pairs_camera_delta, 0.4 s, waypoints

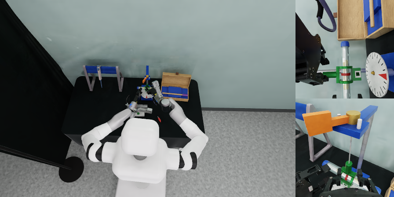R 12 -92 1349, -46 -57 68, 88 -41 25, 35. L -60 -62 1391, 35 -76 55, -1 58 81, 47. Camera 1333, 1 -49 -87

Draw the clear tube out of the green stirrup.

R: position x=-8 y=-9 z=+11 rotation rx=+0.2 ry=+0.2 rz=-0.2 grip=-7 | L: position x=+5 y=-12 z=+8 rotation rx=+0.1 ry=+0.0 rz=+0.1 grip=-7
